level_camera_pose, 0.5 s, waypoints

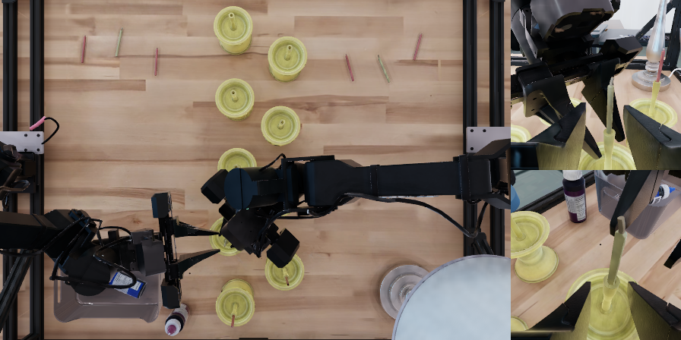R -47 739 -117, -55 61 -57, -71 1 70, 25. L -74 698 -119, 99 12 11, 11 2 -99, 25. Camera 852, 0 100 0, 100 0 0
R488685221445561443429501570025 L482675220599512511511502401025

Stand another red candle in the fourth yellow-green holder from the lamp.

R499674235443562446435506576029 L478670231596528494492505400026
